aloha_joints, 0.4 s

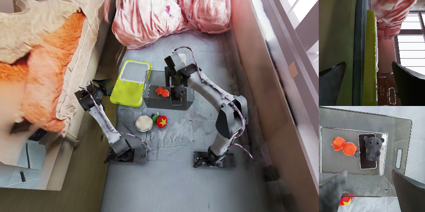R joints 37 99 89 -47 24 25, 365 -29 193, 64 -2 -77, 5 -100 7, 86. L joints 39 155 73 82 61 -90, 474 404 10, 93 -37 0, 0 1 100, 86. Camera -195 39 940, 48 3 -88, 5 -100 -1
[0.685, 2.700, 1.269, 1.430, 1.063, -1.576, 0.99, 0.641, 1.720, 1.547, -0.814, 0.412, 0.431, 0.98]

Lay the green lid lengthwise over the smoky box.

[0.656, 2.675, 1.220, 1.430, 1.046, -1.570, 0.92, 0.734, 1.417, 1.161, -0.582, 0.236, 0.208, 1.00]
